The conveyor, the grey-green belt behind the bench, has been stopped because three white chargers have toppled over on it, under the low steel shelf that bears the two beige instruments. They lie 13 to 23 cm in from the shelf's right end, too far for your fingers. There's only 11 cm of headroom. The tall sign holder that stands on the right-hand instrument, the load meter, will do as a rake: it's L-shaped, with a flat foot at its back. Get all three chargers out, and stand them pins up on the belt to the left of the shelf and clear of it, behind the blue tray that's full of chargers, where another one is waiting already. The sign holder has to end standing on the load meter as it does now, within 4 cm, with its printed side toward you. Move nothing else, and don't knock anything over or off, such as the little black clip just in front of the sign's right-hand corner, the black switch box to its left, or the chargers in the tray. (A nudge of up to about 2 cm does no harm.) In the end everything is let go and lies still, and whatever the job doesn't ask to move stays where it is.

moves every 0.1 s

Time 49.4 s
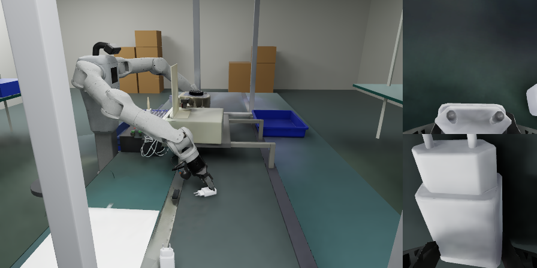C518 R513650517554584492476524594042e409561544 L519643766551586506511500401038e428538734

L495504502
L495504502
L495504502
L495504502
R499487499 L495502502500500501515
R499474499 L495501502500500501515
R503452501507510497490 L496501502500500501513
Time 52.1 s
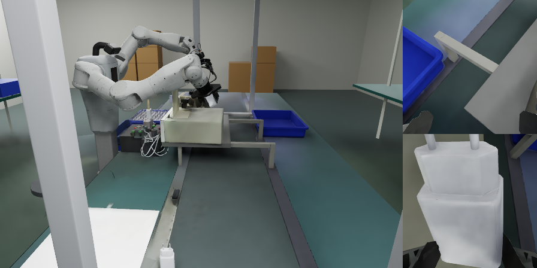C518 R516574602535573559593465488042e419553552 L517553717556572459422530446064e402492737

R502497552513492501490e511499516 L495499428505522494500e506499495
R502497533508495501490 L495502428505522494500e510502495
R501497524505496501490 L495502426503522494500
R501496511503498500490 L495504427503522494500
R500496505 L495504427503522494500
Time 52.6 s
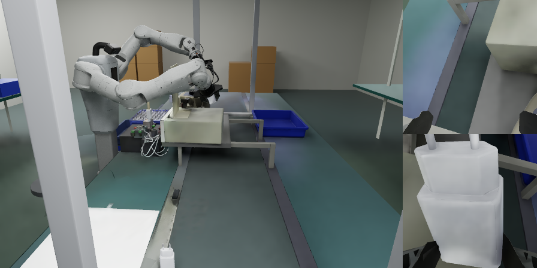C518 R517574615529566569594468491042e423554557 L514553680545569444412543482064e409491731

R500496501e498493494 L494505428502522495500
R500496501e498492493 L495505428502522495500e527509479
R501497499 L495506429501521496500e529513478
R500496501 L494505427499521496500
R500498501 L495506435499518497500
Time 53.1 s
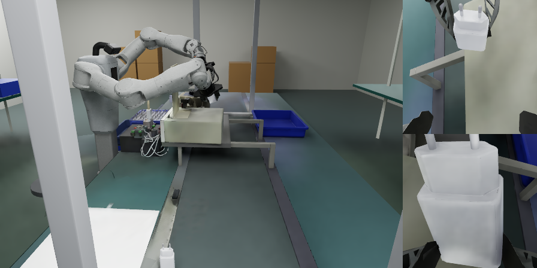C518 R517573615529566569594468491042e422552556 L512555644527567431415551515064e422494719

L496506444499515498500
Re498492494 L497504461499511499500
Re498491493 L498502473500507499500
R500501498 L500500487500503499500
L499499495e503505502
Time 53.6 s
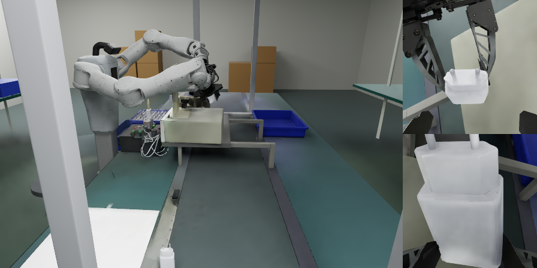C518 R517573615529566569594467491042e422550555 L511556629519566427419552527064e428498710

Le502505505
hold
hold
hold
hold
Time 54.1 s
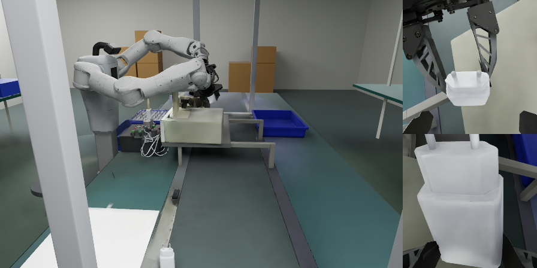C518 R517573615529566570594468491042e422550554 L511556629519566427419553527064e429499710

hold
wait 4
L501507490501499502500
L502513480502498504500
L502520472502498504500
L504523472502498503500
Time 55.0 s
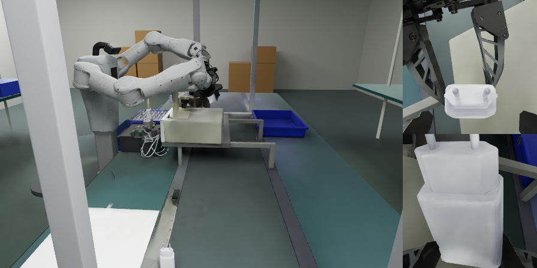C518 R517573615529566570594468491042e422550554 L512561622518568429417549525064e431501705

L503521477
L502517482
L502510491500500501460
L501505496500500501460
L500501499500500500460
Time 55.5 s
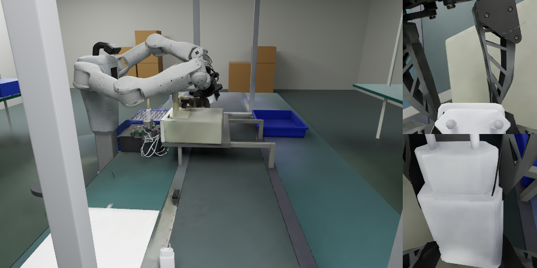C518 R516573615529566570594468491042e422550554 L513566616518569430416548525038e434504700

L499501498500500500463
L499501499500500500463
L499501499500500500463
L499501499
hold
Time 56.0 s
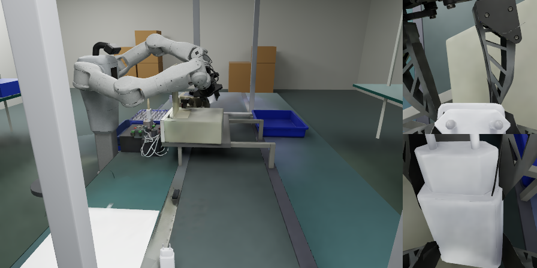C518 R516573615529566570594468491042e422550554 L513566616518569430416548525038e434504700

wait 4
R500499500500500500518
R500499500500500500518
R500500500500500500516
hold
hold
